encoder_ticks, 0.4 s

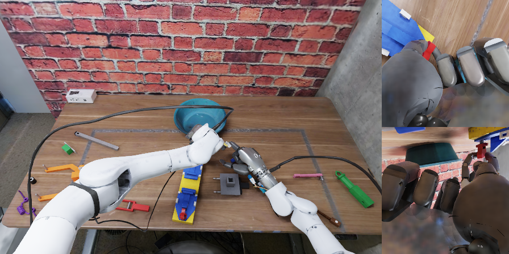R joints -39 -31 -30 -51 -39 47 -36, 594 -114 86, 36 85 -38, -87 16 -47, 38, tips -22 -132 249, -19 -179 249, -3 -137 150, 18 -140 143, 34 -151 127. L joints -9 11 91 -73 52 35 -49, 622 8 57, -7 50 -87, 99 -5 -10, 10, tips -40 156 233, -41 173 233, -19 146 142, 0 150 131, 19 159 122. Camera 41 8 890, 66 1 -75, 2 -100 0
1606,1691,1704,1462,1604,2581,1639,38,-22,-132,249,-19,-179,249,-3,-137,150,18,-140,143,34,-151,127,1945,2170,3087,1223,2643,2444,1487,10,-40,156,233,-41,173,233,-19,146,142,0,150,131,19,159,122

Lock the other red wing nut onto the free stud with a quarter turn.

1606,1691,1704,1462,1604,2581,1639,39,-22,-133,248,-19,-178,249,-3,-137,150,18,-140,143,34,-151,127,1941,2175,3086,1210,2647,2449,1479,0,-41,156,233,-41,173,233,-19,146,142,0,150,131,19,159,122
